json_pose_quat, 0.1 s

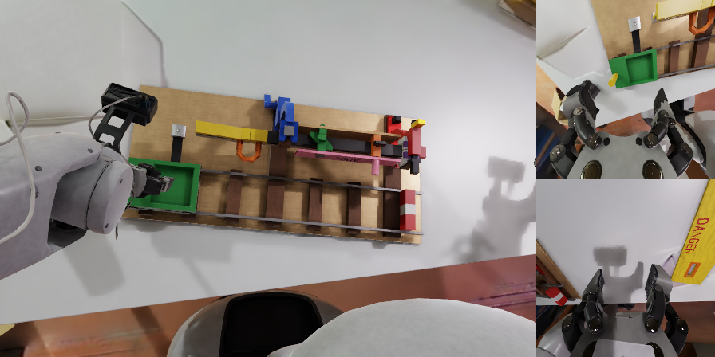R 371 -523 64, 23 16 -96, -29 -93 -22, 75. L 332 305 173, 31 -9 -95, -31 -95 0, 100. Camera 155 195 868, 23 -14 -96, -3 -99 14
{"right": {"position": [0.371, -0.523, 0.064], "rotation": [0.097, -0.978, 0.156, -0.102], "gripper": 0.075}, "left": {"position": [0.332, 0.305, 0.173], "rotation": [0.023, 0.975, -0.153, 0.162], "gripper": 0.100}}

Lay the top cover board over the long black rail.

{"right": {"position": [0.370, -0.587, 0.061], "rotation": [0.037, -0.987, 0.147, -0.055], "gripper": 0.076}, "left": {"position": [0.316, 0.360, 0.159], "rotation": [0.012, 0.987, -0.045, 0.151], "gripper": 0.102}}
